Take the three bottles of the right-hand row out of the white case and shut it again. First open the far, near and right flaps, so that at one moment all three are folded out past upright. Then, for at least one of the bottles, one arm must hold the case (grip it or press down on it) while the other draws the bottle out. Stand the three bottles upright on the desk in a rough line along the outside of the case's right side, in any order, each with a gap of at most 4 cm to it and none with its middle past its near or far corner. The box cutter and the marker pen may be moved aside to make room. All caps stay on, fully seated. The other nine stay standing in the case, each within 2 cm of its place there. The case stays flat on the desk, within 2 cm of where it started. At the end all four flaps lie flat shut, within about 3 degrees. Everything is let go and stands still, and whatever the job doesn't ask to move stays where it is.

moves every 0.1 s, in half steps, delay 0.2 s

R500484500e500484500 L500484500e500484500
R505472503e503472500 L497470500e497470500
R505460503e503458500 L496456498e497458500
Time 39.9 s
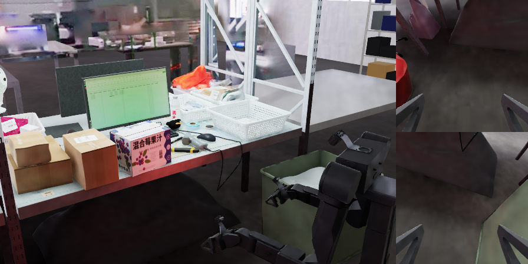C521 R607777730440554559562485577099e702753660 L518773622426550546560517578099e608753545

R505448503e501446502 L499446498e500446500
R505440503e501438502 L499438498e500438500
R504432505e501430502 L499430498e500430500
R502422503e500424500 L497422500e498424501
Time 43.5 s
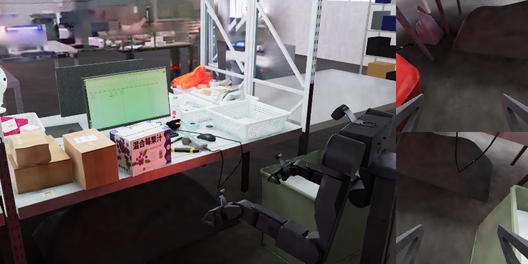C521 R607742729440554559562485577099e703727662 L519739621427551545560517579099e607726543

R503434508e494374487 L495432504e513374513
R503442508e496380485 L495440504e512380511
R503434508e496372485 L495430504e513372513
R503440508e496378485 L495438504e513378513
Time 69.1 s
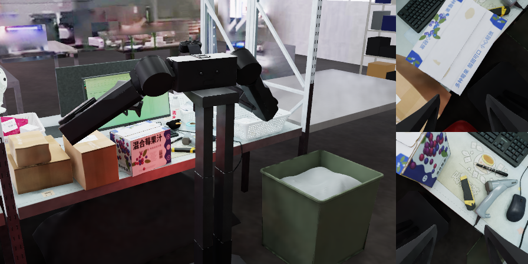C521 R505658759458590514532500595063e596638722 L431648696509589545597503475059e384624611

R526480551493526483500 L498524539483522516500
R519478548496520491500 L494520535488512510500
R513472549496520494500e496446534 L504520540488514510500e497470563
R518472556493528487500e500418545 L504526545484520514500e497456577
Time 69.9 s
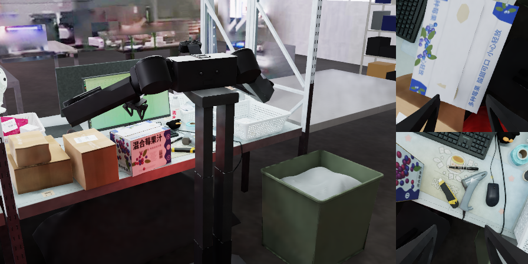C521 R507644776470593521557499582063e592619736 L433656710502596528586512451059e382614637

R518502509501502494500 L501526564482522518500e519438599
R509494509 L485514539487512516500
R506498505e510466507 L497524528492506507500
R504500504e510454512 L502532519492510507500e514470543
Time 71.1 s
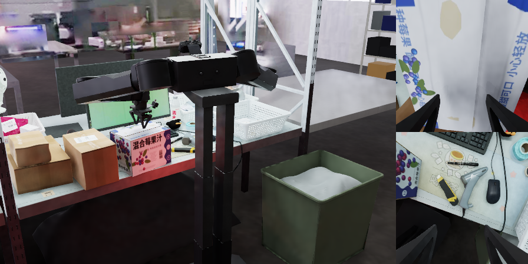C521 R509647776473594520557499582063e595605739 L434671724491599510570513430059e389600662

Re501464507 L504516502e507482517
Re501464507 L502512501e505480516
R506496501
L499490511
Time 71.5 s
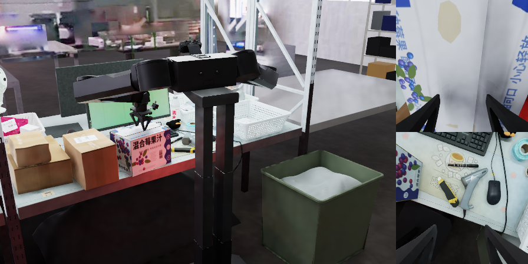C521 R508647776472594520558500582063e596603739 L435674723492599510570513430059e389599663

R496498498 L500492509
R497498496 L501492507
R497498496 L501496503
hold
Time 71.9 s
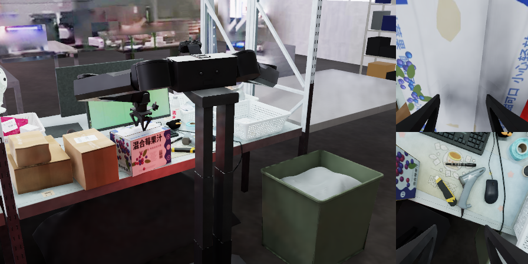C521 R509647777473594520558499581063e596601740 L434674724491599510570513429059e390598664

hold
hold
hold
hold
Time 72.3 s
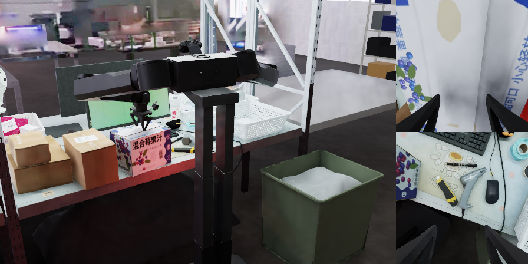C521 R509646776472594520558499582063e596601740 L434674724491599510570513429059e390598664

L500502500
L500506500
L500512500
L501516498e504490509
L500518496e506488510
L499516493
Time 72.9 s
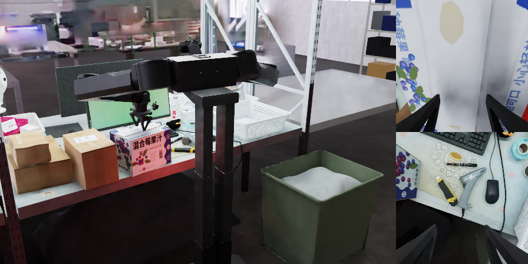C521 R509647776472594520558500582063e596601740 L434674725491599511570514430059e390598664

L499514497
L500516496
L500500500500500500500
hold
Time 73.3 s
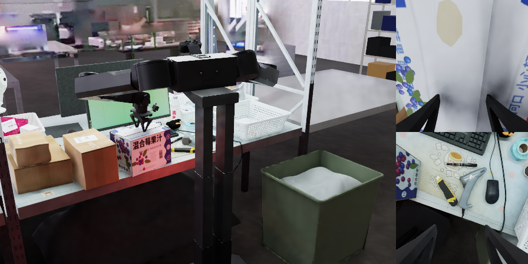C521 R509647776472594520558500582063e596601740 L434676725491599511570514430059e391597666

L501500498
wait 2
L496502500
L493502505
L489502508
L487502509
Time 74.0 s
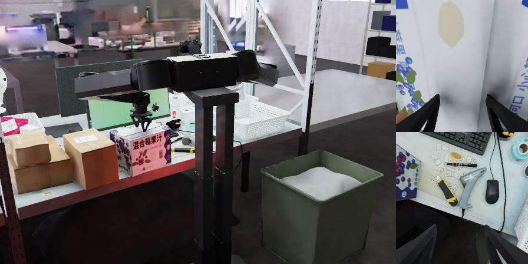C521 R509647776472594520558500582063e596601740 L434676725491599511570514430059e391597666

L487502507
L485504508
L484500510e503482508
L481496511e503480508
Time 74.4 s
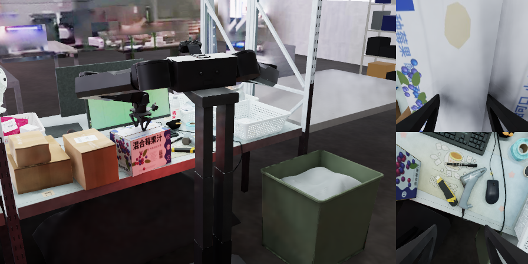C521 R509647776472594520558500582063e596601740 L433676727491599511569514428060e391596666

L481488511
L481480511
L480470512
L479464514
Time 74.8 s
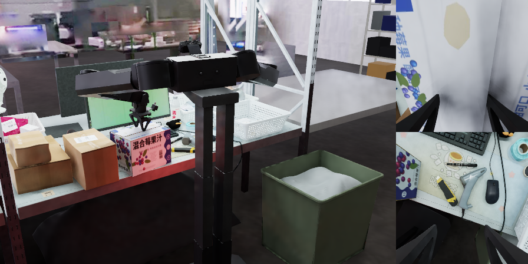C521 R509647776472594520558500582063e596601740 L433676727492599510568512428060e391594667

L481458515
L482452518505496503500
L481450520506496501500
L478450520506496501500e496458496
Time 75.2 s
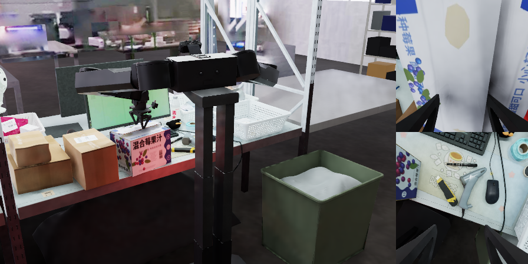C521 R509647776472594520558500582063e596601740 L433672727492599508568512427060e391591668

L494450499507496504500e492458489
L508452475509498509500
L520496461513502513500
L531538457518506518500
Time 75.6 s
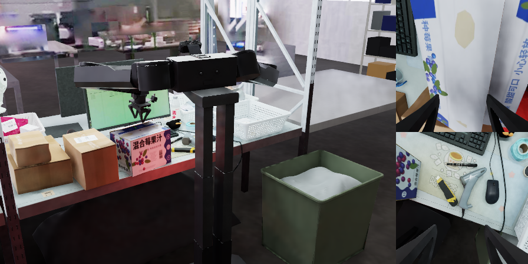C521 R509647776472594520558500582063e596601740 L432663729489599511570516430061e391586668

L523560463512506515500
L517570466507506513500e513532518
L497542492503504508500e512508515
L492518507495506502500
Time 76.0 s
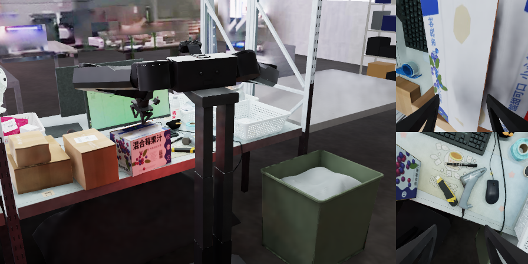C521 R509647776472594520558500582063e596601740 L433666726475593526566536435061e391587667

L478488520
L469468527
L470450528
L470440528
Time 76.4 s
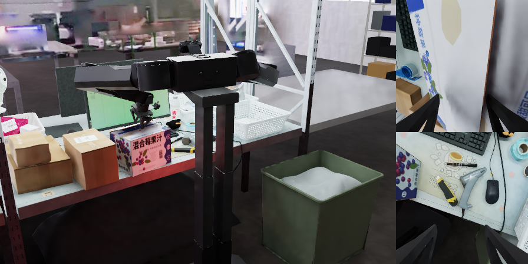C521 R509647776472594520558500582063e596601740 L431669727474593525563536432061e392587669

L456432538504496500500
L438428547504494500500
L423442546504492500500
L421454545506492501500
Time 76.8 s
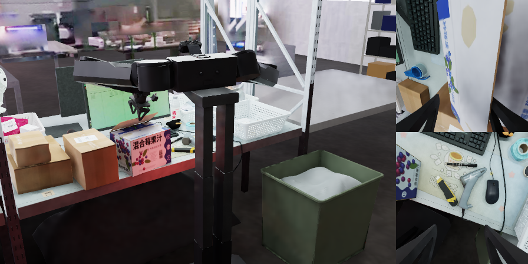C521 R509647776472594520558500582063e596601740 L428659733475593525562536430061e392580669

L431468535503492499500
L432478537503492499500
L426486543503494499500
L430492541502494501500
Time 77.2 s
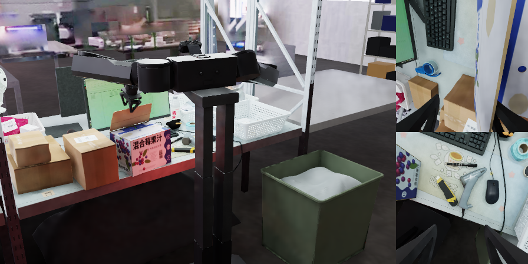C521 R509647776472594520558500582063e596601740 L416652740475593526562537431061e391574667

L429504538502492501500
L444514535
L445520528
L457524514
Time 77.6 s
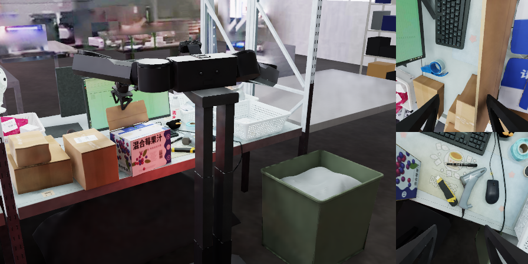C521 R509647776472594520558500582063e596601740 L404651748476593527564537432061e392574668

L474492503494496499500
L488460496491498495500
L494462504e498490495
L492470512e497496496
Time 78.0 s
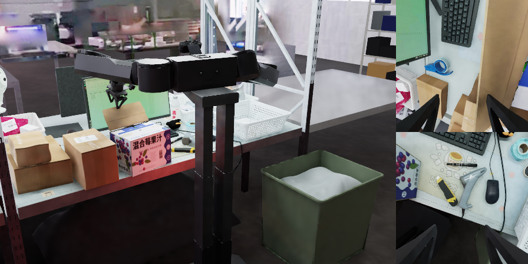C521 R509647776472594520558500582063e596601740 L398651751476594525565535432061e394573670

L501496503
L500504496
L500506496
L502504496
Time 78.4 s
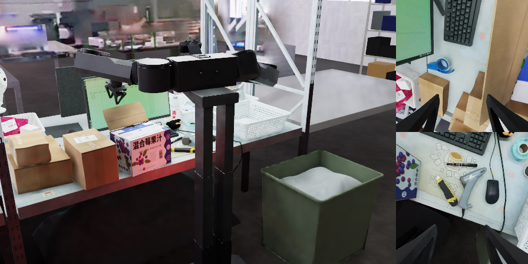C521 R509647776472594520558500582063e596601740 L397646752476594525565535433061e394572670

L502504496
L501504498
L501504498
L501504498
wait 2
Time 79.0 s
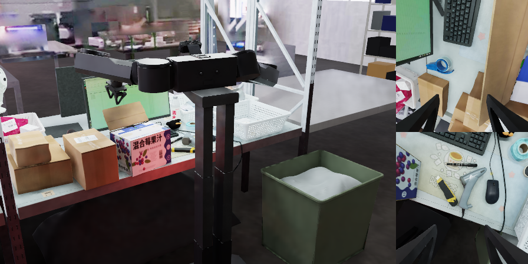C521 R509647776472594520558500582063e596601740 L397646752476594525565534433061e394572670

L522500480496500496500
L545502460490500493500
L564504449488504487500
L564506449488504487500
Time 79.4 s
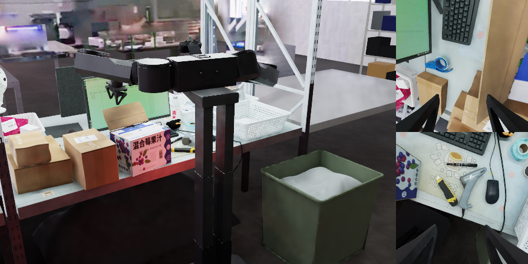C521 R509647776472594520558500582063e596601740 L399646750476595523566533433061e393572669

L562506448488502487500
L562508448488504487500
L558524453486504484500
L554536456483502480500
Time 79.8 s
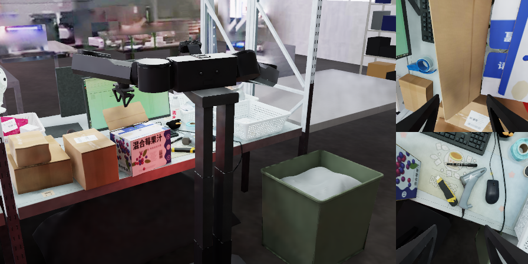C521 R509647776472594520558500582063e596601740 L411648741484598515568522430061e391573666

L544540462482500482500
L541546467482500482500
L538552474480500481500
L529550479481500484500
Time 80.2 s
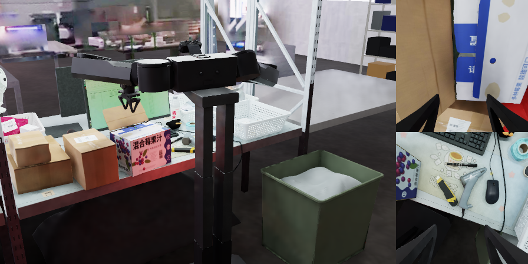C521 R509647776472594520558500582063e596601740 L421654733496600504569505428061e390577666

L519548489487498491500e517516524
L514540494490498493500e516508522
L507538490490500497500
L505532494493500496500
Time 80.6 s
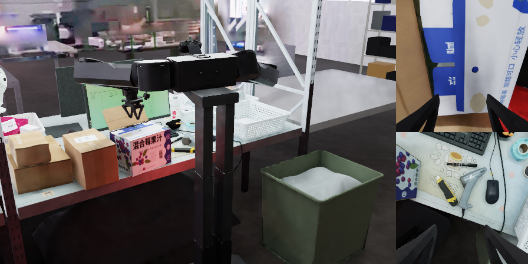C521 R509647776472594520558500582063e596601740 L427663729507600494569490428061e392582669

L504532493495500497500
L500526496
L499522497
L499520497
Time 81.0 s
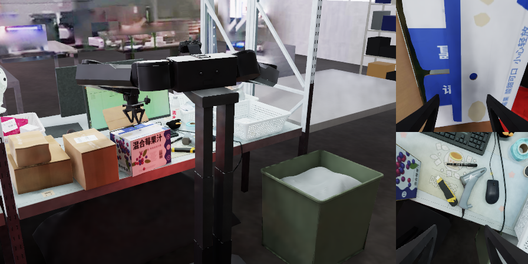C521 R509647776472594520558500582063e596601740 L428669728510599491569487429061e393585671

L499522497
L499522497
L497520496
L497512496
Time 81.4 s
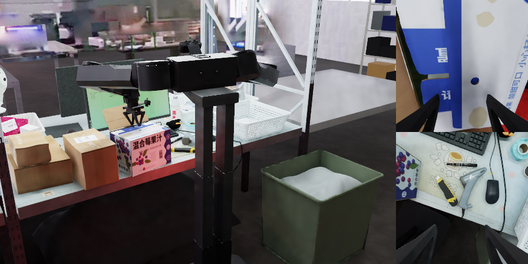C521 R509647776472594520558500582063e596601740 L428672728510599491569486429061e394586671

L497508496
L499506497
L499506497
L499506497
